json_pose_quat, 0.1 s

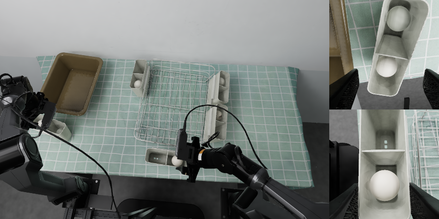R 121 -74 154, 7 50 -86, 100 -9 2, 52. L 253 469 137, -7 13 -99, -99 7 8, 73. Camera -16 -29 908, 40 3 -92, 6 -100 0
{"right": {"position": [0.121, -0.074, 0.154], "rotation": [0.168, -0.711, -0.652, -0.202], "gripper": 0.052}, "left": {"position": [0.253, 0.469, 0.137], "rotation": [0.018, -0.677, 0.732, 0.071], "gripper": 0.073}}

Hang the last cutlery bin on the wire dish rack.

{"right": {"position": [0.145, -0.077, 0.130], "rotation": [0.163, -0.719, -0.644, -0.201], "gripper": 0.036}, "left": {"position": [0.246, 0.465, 0.112], "rotation": [-0.043, -0.677, 0.731, 0.074], "gripper": 0.074}}
